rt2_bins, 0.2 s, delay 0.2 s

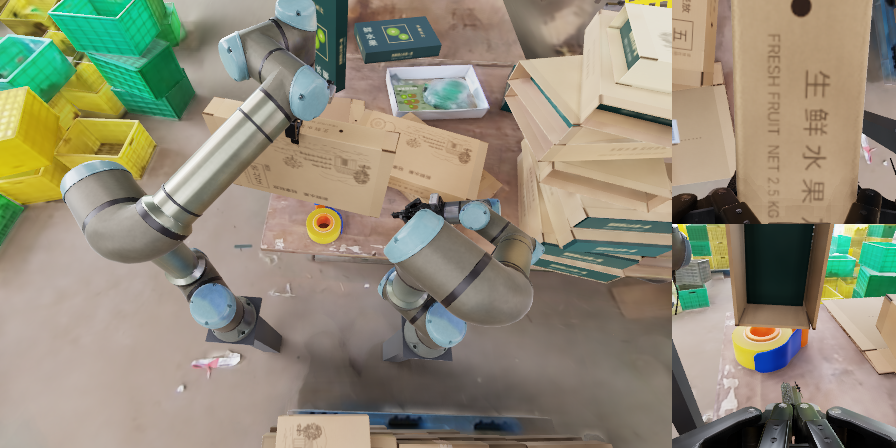R 371 -211 438, 16 86 -48, 98 -19 0, 1. L 435 112 748, 0 8 -100, -98 19 1, 73. Camera -170 -31 1363, 47 3 -88, 7 -100 0

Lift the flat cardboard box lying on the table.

0 128 128 128 128 128 128 255 128 128 128 128 128 128 155
